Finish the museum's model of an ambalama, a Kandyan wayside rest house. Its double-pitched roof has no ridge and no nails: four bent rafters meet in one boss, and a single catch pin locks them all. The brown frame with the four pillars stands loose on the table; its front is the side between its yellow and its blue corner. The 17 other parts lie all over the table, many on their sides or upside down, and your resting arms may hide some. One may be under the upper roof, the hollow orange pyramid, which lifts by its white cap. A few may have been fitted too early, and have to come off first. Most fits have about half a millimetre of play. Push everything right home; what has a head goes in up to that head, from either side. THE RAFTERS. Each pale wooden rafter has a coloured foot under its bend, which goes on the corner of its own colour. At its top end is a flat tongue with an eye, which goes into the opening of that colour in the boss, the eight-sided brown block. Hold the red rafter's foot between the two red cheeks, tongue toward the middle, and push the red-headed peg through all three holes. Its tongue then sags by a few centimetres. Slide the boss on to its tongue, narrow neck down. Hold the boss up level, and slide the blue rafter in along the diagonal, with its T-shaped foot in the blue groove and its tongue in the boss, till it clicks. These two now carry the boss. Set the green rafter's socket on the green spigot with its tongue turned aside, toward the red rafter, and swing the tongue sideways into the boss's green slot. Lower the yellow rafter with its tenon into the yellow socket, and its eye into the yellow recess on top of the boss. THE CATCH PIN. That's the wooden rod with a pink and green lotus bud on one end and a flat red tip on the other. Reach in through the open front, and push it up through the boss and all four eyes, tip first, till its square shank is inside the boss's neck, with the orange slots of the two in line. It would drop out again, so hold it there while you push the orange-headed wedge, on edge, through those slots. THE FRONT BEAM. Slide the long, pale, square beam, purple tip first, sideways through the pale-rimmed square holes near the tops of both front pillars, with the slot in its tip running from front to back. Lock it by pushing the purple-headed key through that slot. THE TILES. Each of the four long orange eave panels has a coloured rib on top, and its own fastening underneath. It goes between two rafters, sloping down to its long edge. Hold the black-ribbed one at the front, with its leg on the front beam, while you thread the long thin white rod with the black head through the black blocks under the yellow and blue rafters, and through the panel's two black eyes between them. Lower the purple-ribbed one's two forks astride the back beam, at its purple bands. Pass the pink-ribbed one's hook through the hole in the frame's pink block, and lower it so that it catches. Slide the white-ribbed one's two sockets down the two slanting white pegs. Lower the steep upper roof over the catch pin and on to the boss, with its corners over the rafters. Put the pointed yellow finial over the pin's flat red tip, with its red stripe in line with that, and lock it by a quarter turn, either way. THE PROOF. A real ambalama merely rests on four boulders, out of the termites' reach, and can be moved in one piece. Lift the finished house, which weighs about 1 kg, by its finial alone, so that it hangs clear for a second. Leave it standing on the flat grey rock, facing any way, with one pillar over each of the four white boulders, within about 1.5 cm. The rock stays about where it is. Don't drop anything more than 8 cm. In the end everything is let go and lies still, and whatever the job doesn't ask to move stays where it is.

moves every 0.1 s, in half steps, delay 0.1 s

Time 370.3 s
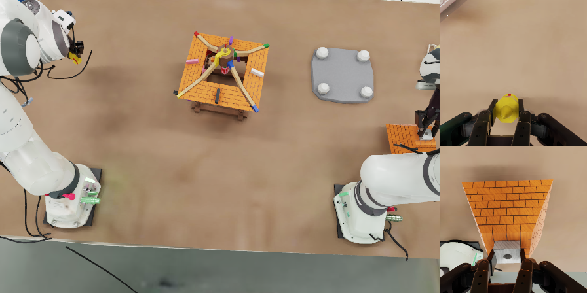C569 R686762359499586449600501500038e640632307 L357778451495597524599501516034e380637353

R440444521503474500490
R421428526506464501490
R407422532506458501490
R408426529505460503490
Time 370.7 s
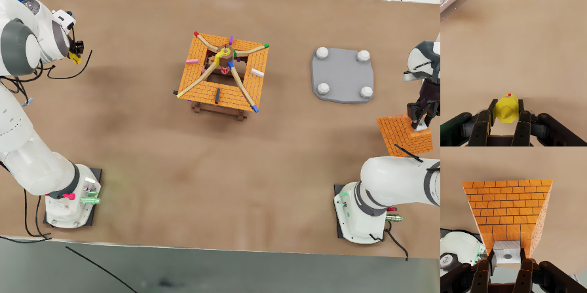C569 R673750364510587452597501522038e638633296 L357778451496597524599501516034e380637353

R407432532504460505490
R404430535503458503490
R404430535504456502490
R403434536503456503490
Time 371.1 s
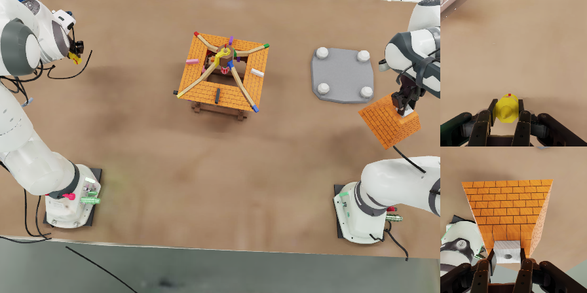C569 R654735371523589461585501553038e637635285 L357778451495597524599501516034e380637353

R401436534503456503490
R400436536503456503490
R398440537503454503490
R398442537500454503490
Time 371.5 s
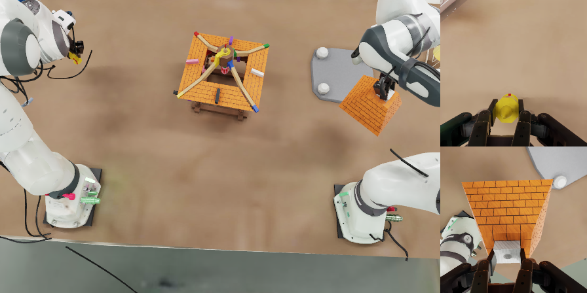C569 R633721378534591474562500579038e638635284 L357778451495597524599501516034e380637353

R397446541498454501490
R394446541498454501490
R395450539498452501490
R395450539500450500490
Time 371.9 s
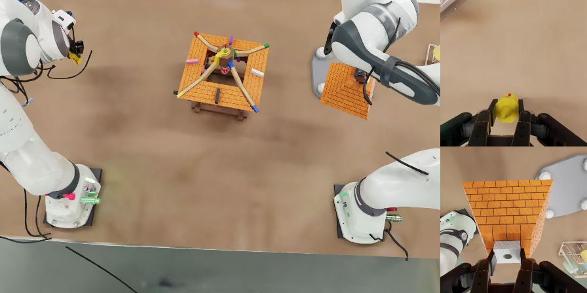C569 R611710386540591488530499595038e637634290 L357778451495597524599501516034e380637353

R392456542502450499490
R391458543500450500490
R392462545500450500490
R392464545502450499490
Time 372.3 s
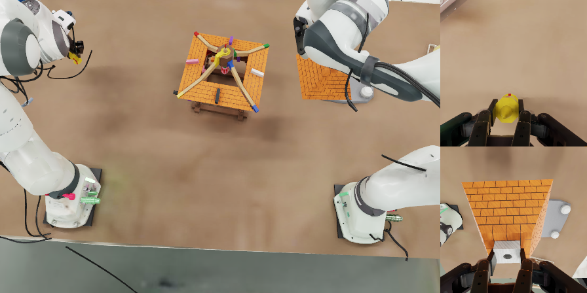C569 R591701393542591503496498600038e634632296 L357778451495597524599501516034e380637353

R388468546500450497490
R386470544500448497490
R386474547500448497490
R386478544502448499490
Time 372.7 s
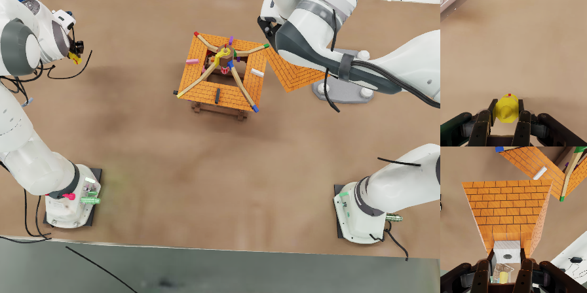C569 R567694402539590520459498591038e627632306 L357778451495597524599501516034e380637353

R383482544502448496490
R383484547502448496490
R383490547502450496490
R383492547503448497490
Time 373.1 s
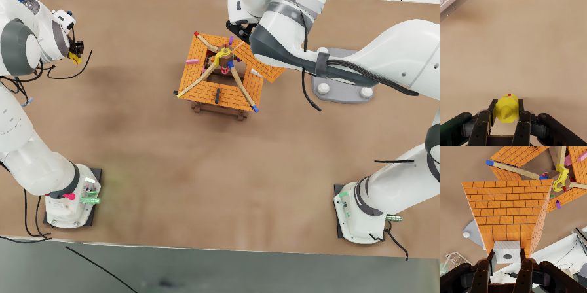C569 R540690412529588537423498564038e617634316 L357778451495597524599501516034e380637353

R386500544503450497490
R388508543502452496490
R408522537502462496490
R426532530503470497490
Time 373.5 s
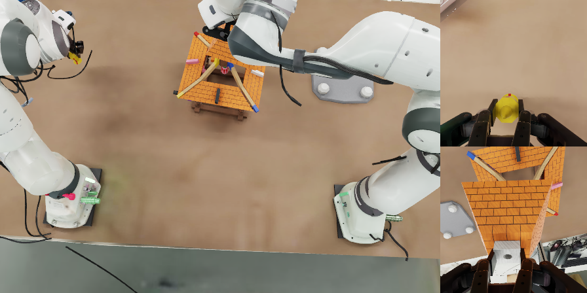C569 R517690421516587547405500532038e609637325 L357778451495597524599501516034e380637353

R459548516502480499490
R478558508500490500490
R493566504
R493566504
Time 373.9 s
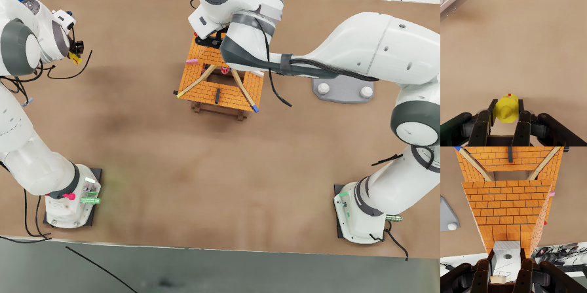C569 R509699423511587549402501521038e606639329 L357778451495597524599501516034e380637353

R497558503
R497550503
R497536503
R496526501
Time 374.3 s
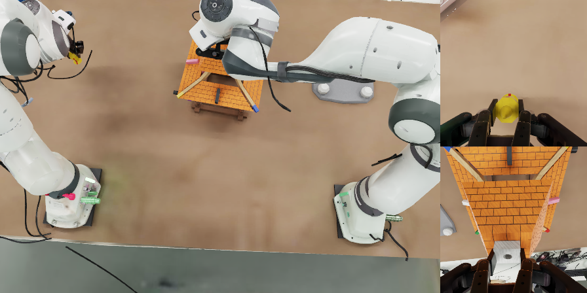C569 R509712424511586549402501520038e605640330 L357778451495597524599501516034e380637353

R497512503
R497506503
R497502503
R497502503
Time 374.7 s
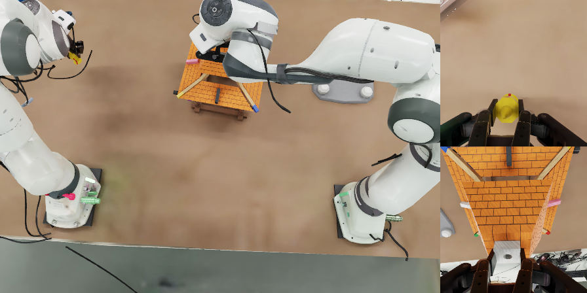C569 R508714424511586549402501520038e605640331 L357778451495597524599501516034e380637353

R497502503
R497504503
R497504503
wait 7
R498504501
R495510504
R495510504502502499490
R497504503
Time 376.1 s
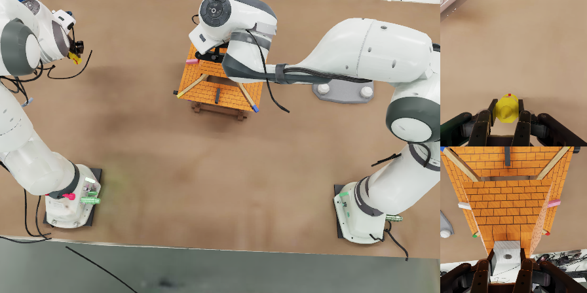C569 R508715424511586549402501520038e605640331 L357778451495597524599501516034e380637353

hold
R503496500
hold
hold
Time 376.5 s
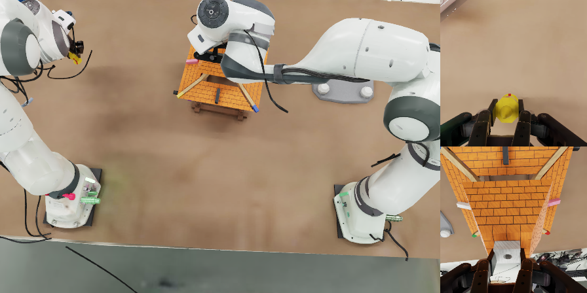C569 R507716425511586550402501521038e604641332 L357778451495597524599501516034e380637353

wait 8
R502500499
hold
R500506500
R499512498
R497514500
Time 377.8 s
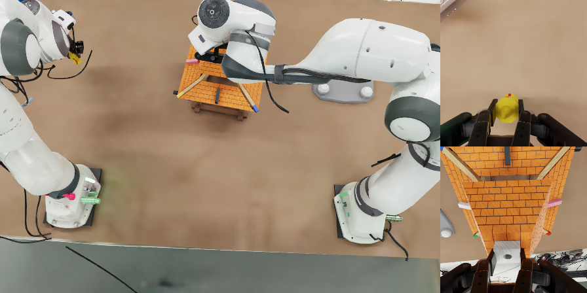C569 R508716424512586549402501521038e604641332 L357778451495597524599501516034e380637353

R497512503
R498512504
R498512504
R498512504
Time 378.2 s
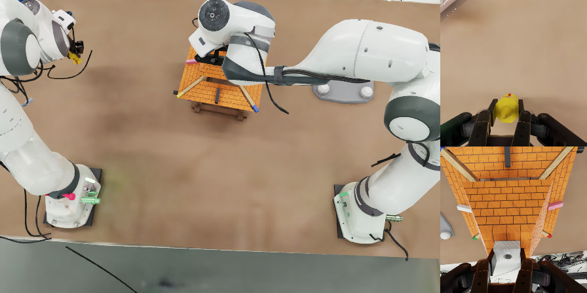C569 R508719424512586549402501521038e604641332 L357778451495597524599501516034e380637353

R498512504
R498512504
R497512503
R497514503
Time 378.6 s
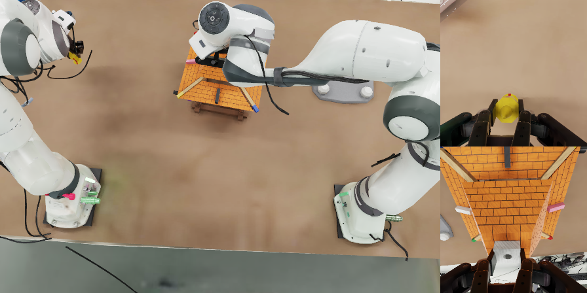C569 R508721424511586549402501521038e604641332 L357778451495597524599501516034e380637353

R497512503
R498512504
R498512504
R498512504
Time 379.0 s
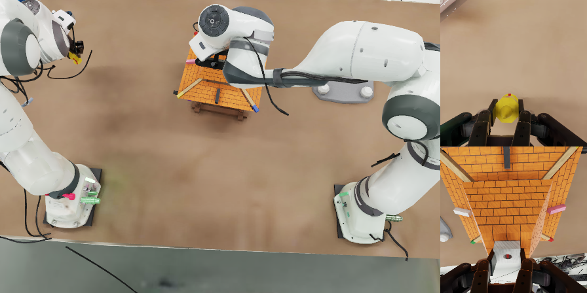C569 R508723424512586549402501521038e603641333 L357778451495597524599501516034e380637353

R497514503
R497512503
R497510503
R498512504
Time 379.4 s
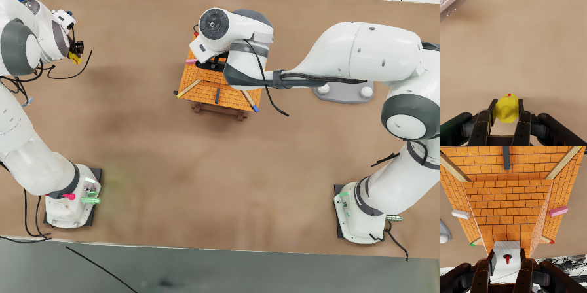C569 R508726424511586549402501521038e603642333 L357778451495597524599501516034e380637353

R498514504
R497514503
R497506503
R496504501
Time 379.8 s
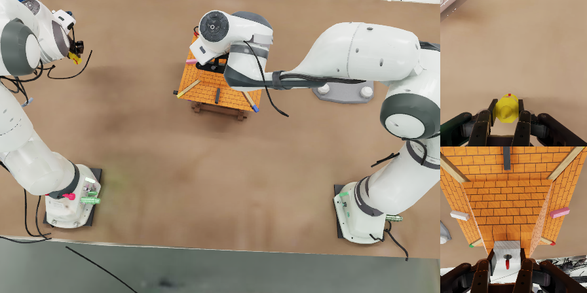C569 R508727424512586549402501521038e603642334 L357778451495597524599501516034e380637353

R496504501
R496504501
R496504501
R496504501
R496504501
R496504501
R496504501501500502514
